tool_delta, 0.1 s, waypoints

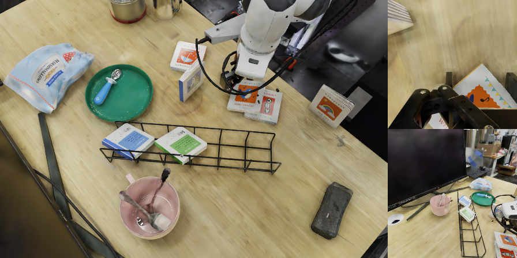R 130 742 518, -7 99 10, 86 0 51, 67. Camera 757, 0 89 45, 100 0 0

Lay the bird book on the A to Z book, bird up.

R495505494499499501499
